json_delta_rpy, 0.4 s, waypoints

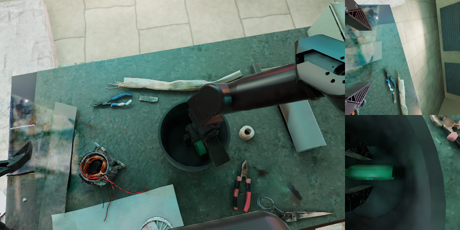R 351 -89 29, 0 -1 -100, -33 95 -1, 56. L 367 444 231, 75 -30 -59, -36 -93 1, 103. Camera 166 20 870, 33 -3 -94, -10 -100 0

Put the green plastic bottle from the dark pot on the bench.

{"right": {"position": {"x": -1.2, "y": -0.3, "z": -11.4}, "rotation": {"roll": 0.3, "pitch": 0.2, "yaw": -0.4}, "grip": 0.01}}
